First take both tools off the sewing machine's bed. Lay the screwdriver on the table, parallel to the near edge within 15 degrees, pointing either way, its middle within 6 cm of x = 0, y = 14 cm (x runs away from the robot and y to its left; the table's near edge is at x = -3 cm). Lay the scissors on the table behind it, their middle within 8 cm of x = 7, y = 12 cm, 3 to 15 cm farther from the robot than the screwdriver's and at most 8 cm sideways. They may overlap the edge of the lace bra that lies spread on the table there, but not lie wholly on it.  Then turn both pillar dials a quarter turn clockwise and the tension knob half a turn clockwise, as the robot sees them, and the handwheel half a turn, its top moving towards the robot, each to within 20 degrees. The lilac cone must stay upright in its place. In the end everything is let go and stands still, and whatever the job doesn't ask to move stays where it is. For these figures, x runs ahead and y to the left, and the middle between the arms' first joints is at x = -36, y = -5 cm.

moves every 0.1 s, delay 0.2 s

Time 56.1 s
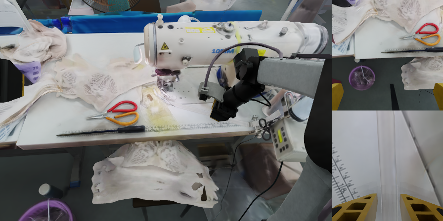C556 R545635339468594515533496594026 L428564302498587549600499505094

hold
R500503497
R500506498
R500510498
R500513498
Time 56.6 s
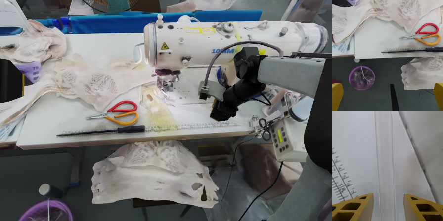C556 R545635340468594516533496594030 L428564302498587549600499505094

R500516497
R500517495
R500517492496500500500
R500517491496500500500
R500517491496500500500
R500517490495500500500
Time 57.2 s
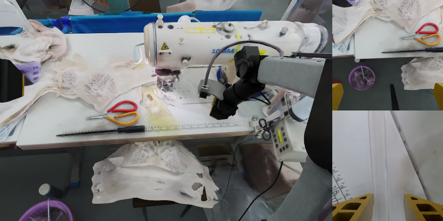C556 R545634342468593518533493594030 L428564302498587549600499505094

R500517490495500500500
R500514492496500500500
R500510495
R500504498
R501504498
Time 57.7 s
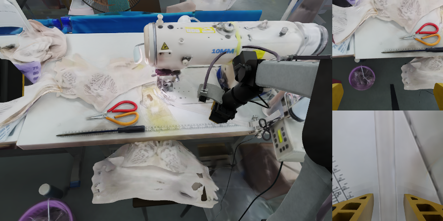C556 R545638340468594516533496594030 L428564302498587549600499505094

R501504498
R501503498
R501503498
R501503498
R501503498
R501503498
R501503498
R501503498
R501503498
R501501501501500500493
R502499504504500500493
R503499506505500499500
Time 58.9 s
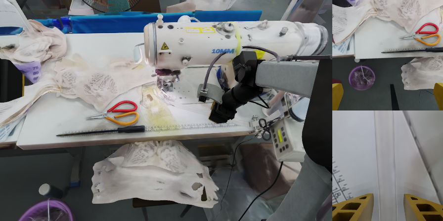C556 R545638340468593516533496594028 L428564302498587549600499505094

R505499506505500498500
R505499504504500497500
R506499502502500497500
R506500500501500497500
R506500501501500497500
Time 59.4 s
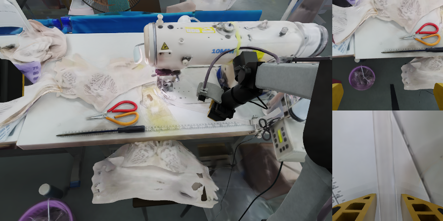C556 R544637342465592521533491594023 L428564302498587549600499505094

R506500501501500497500
R506500500501500497500
R506500500501500497500
R506500501501500497500
R506500500501500497500
R506500501501500497500
R506500500501500497500
R506500500501500497500
R506500500501500497500
R502493499501500499500
R499487497501500501500
R497477494504501503500
R496466490508501505500
R490447484520502510500
R485427485532503514500
R477416484544503512500
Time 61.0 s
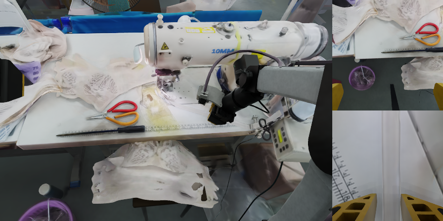C556 R543636337464591522533491594023 L428564302498587549600499505094

R471417485551503508500
R467431488550502498500
R467445494547504490500
R476456508544511481500
R484461516543517475500
